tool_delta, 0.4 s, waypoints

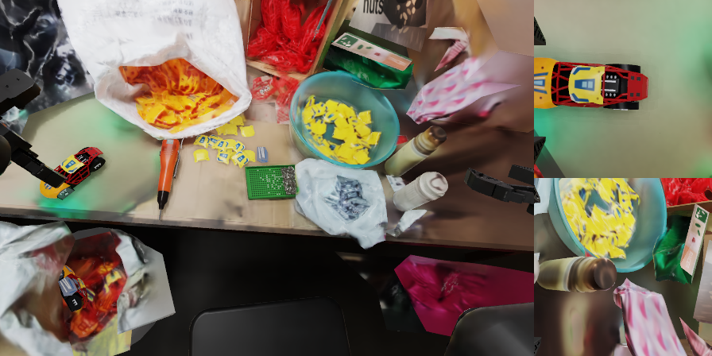R 527 445 262, -12 68 72, 99 1 15, 108. L -376 607 266, 3 100 9, 82 2 -57, 79. Camera 704, 15 90 42, 99 -16 0

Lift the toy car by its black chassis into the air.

R486501490497491500500 L491473508498489503499
